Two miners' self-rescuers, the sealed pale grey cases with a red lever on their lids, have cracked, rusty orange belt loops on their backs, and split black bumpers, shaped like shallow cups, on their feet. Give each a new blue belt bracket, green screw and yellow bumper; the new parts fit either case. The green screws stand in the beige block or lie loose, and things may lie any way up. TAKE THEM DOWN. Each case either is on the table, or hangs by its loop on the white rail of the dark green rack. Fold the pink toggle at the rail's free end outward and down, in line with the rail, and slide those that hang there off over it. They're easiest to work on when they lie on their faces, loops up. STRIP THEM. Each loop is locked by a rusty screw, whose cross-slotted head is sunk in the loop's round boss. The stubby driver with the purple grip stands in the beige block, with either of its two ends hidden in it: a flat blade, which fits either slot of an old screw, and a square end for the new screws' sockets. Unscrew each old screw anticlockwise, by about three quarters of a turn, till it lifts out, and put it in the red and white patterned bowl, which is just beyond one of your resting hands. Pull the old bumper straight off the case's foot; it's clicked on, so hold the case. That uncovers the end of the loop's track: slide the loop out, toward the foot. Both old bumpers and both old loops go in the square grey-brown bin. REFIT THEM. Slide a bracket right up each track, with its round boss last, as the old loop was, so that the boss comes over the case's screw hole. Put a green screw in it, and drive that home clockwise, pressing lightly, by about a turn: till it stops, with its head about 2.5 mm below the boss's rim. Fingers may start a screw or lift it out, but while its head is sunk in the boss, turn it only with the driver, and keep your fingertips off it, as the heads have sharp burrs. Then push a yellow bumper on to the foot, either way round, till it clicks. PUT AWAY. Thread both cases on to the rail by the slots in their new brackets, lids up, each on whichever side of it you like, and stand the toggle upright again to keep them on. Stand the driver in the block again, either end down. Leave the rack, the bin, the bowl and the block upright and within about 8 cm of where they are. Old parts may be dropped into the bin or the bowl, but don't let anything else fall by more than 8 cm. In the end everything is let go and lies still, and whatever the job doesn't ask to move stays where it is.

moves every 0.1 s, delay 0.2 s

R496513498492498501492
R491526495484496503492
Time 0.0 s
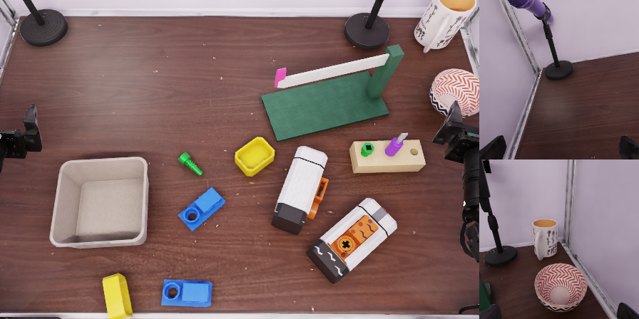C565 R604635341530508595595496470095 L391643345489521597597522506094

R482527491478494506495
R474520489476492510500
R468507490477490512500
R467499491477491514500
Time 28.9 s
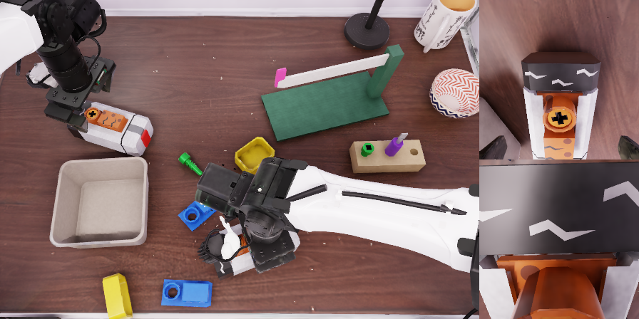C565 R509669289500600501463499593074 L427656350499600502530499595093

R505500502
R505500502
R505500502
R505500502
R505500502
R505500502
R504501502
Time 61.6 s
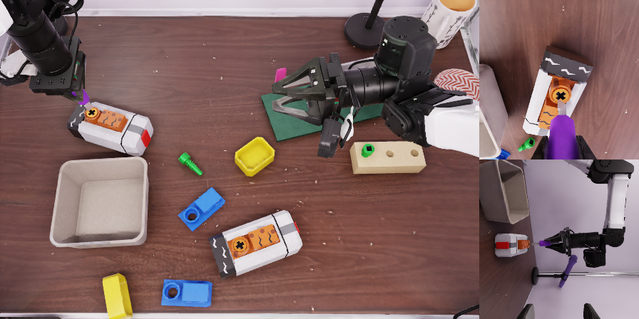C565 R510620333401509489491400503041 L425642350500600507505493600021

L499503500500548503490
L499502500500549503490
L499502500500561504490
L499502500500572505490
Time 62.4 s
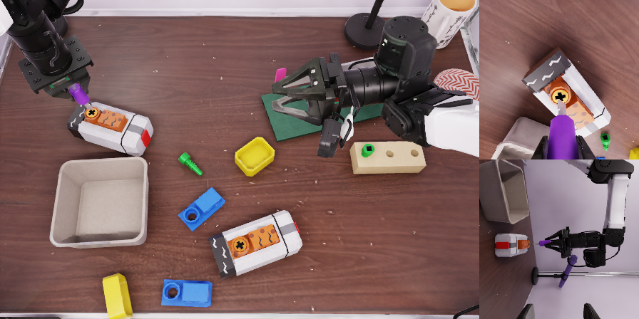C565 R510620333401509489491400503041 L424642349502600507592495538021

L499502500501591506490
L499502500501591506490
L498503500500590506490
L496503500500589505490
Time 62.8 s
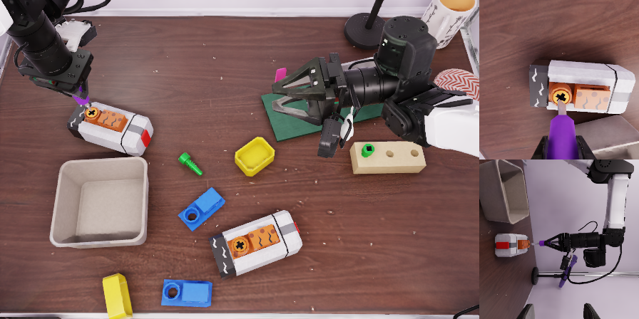C565 R510620333401509489491400503041 L424642350503600506590500456021

L497504500499583505490
L497504500498578505490
L498505501498556503490
L497503502498535502490
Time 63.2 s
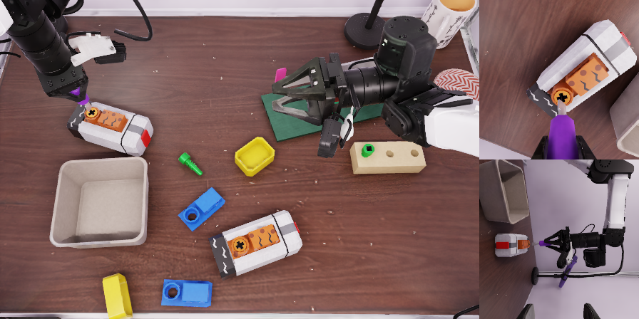C565 R510620333401509489491400503041 L424643350503600505532504405021

L497500502499518501490
L498498502500509500490
L498498502500504500490
L498498502
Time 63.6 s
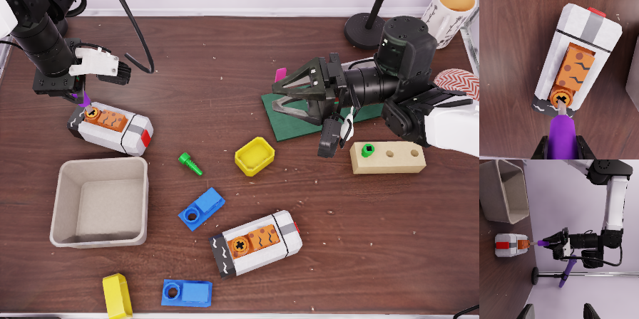C565 R510620333401509489491400503041 L424644351502600503503503400021

L498498501
hold
L499501499
hold
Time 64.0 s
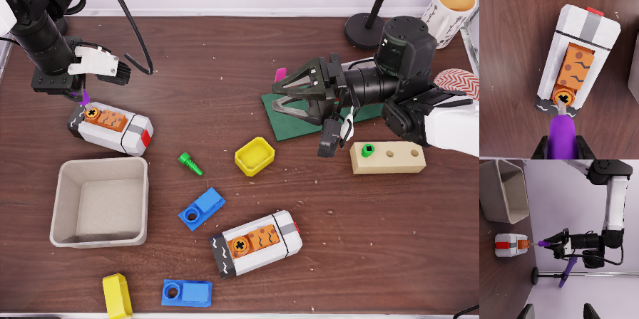C565 R510620333401509489491400503041 L424643351502600503500503400021

hold
hold
hold
hold
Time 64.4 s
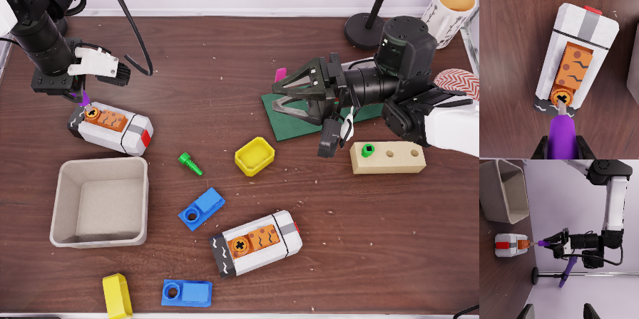C565 R510620333401509489491400503041 L423643351502600502501502400021

hold
L500501501
hold
L500503501499500500490
L500504501
L500505501
L500506500498500500490
L500505500
L500506500
L501507500498500500490
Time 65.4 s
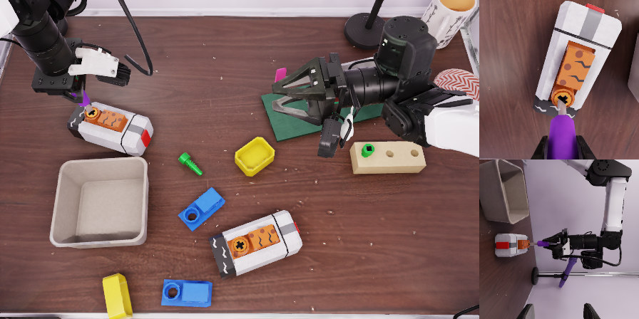C565 R510620333401509489491400503041 L423645351502600501501501400021

L501507500
L501508500498500501490
L501509500
L500506501
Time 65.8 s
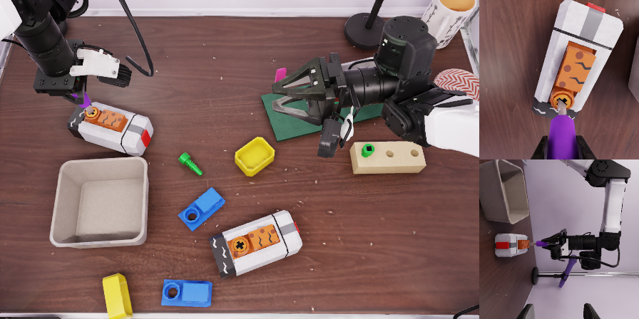C565 R510620333401509489491400503041 L423646351501600500501500400021

L500503501
L500502501
L501502500
L501502501
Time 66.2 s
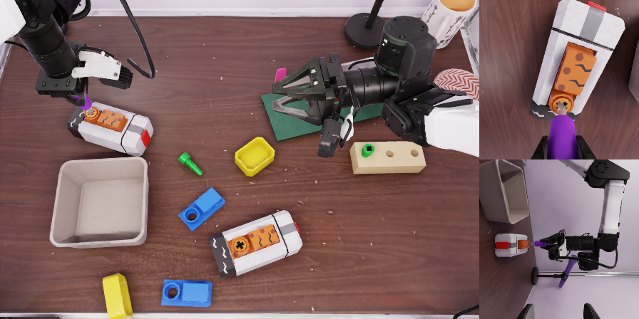C565 R510620333401509489491400503041 L423647351501600499501499400021

L500502501
L499502501
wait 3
L500501501500487500490
L500501500499474500490
L500501500499454500490
L500500500499440500490
L499500500500430500490
L500499500500426500490
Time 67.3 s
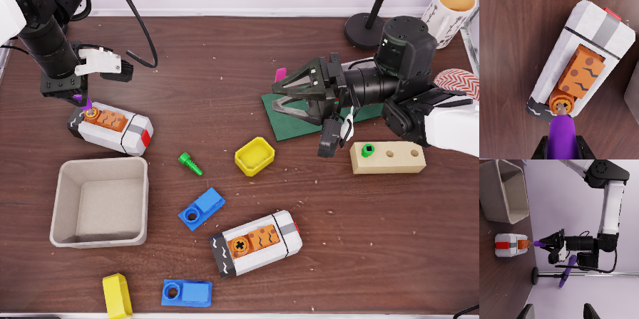C565 R510620333401509489491400503041 L423648351501600499531499405021

L500499500500425500490
L500500500500424500490
L499499500500424500490
L499499500500424500490
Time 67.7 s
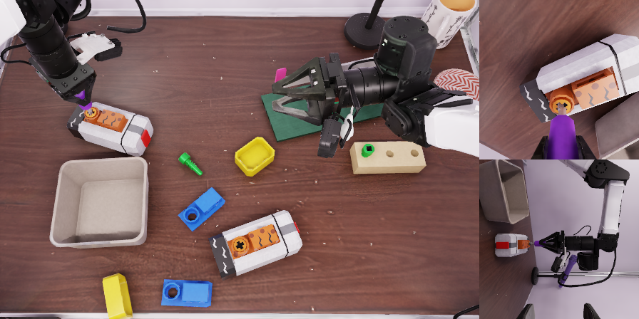C565 R510620333401509489491400503041 L423647351501600500584499445021

L499500500500424499490
L499500500500424499490
L499499500500424499490
L500499499500424499490
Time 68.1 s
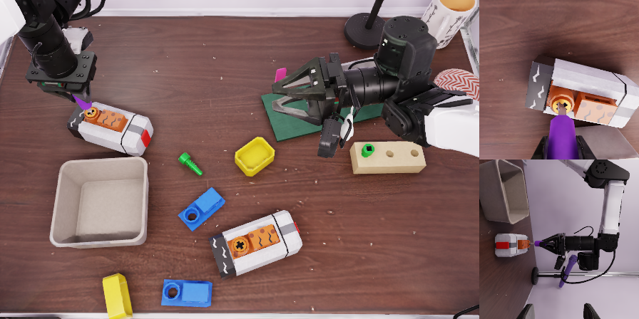C565 R510620333401509489491400503041 L424647350501600501599499511021

L501500499500424499490
L501500499500423499490
L500500499500423499490
L500500499499424499490
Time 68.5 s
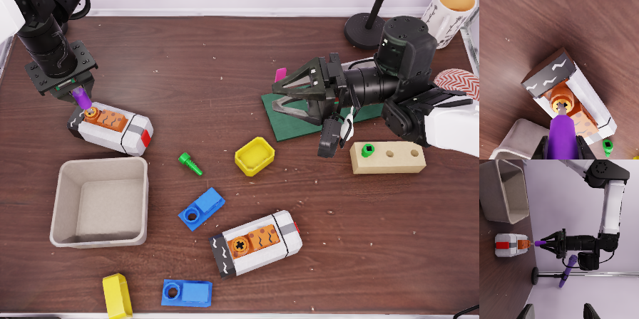C565 R510620333401509489491400503041 L424647350500600501569499572021

L500500499499428499490
L500500499500432499490
L501500500500451499490
L502500500500469500490
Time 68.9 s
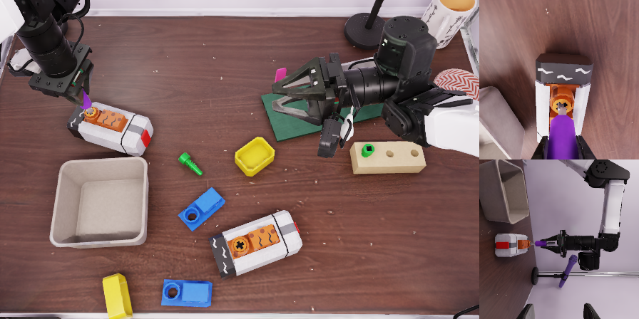C565 R510620333401509489491400503041 L425646350499600501510499600021

L502500500501491500490
L502499500501505500490
L502493499502509499490
L502488498504509499490
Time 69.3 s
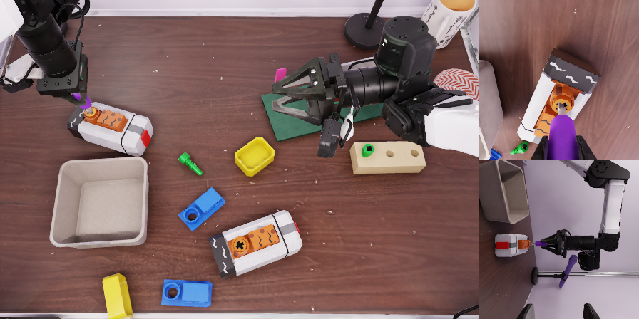C565 R510620333401509489491400503041 L425646350499600501488499599021

L501484498505506499490
L501481497505504499490
L501482497505503498490
L501482497505502498490
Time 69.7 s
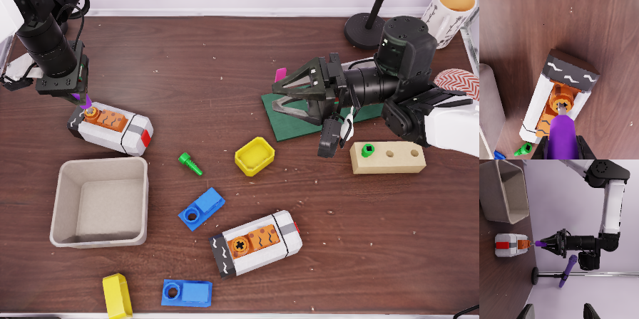C565 R510620333401509489491400503041 L425646350499600501493499600021

L501482497505502498490
L501482498505502499490
L501484497504502499490
L501484497504502499490
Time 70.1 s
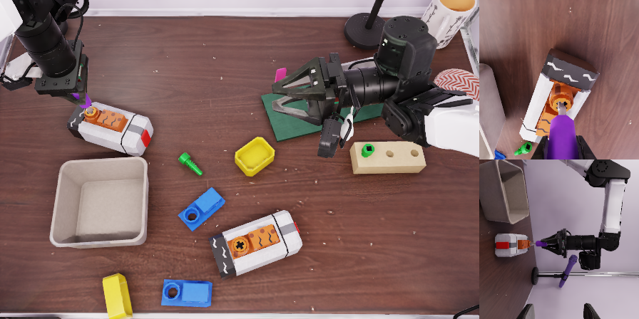C565 R510620333401509489491400503041 L425646350499600502493498600021

L501485497504502499490
L501490498502502499490
L501497499
L501504499
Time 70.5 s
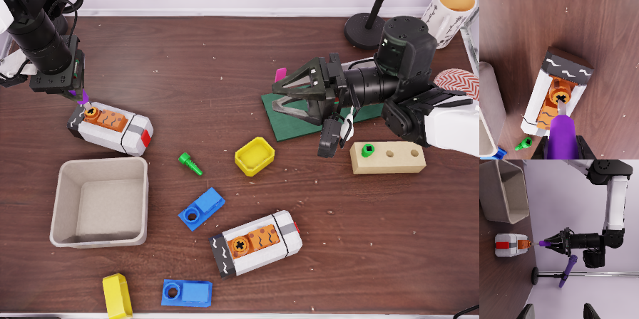C565 R510620333401509489491400503041 L425641350501600507494493600021

L501505499
L501505499
L501505499
L501505499
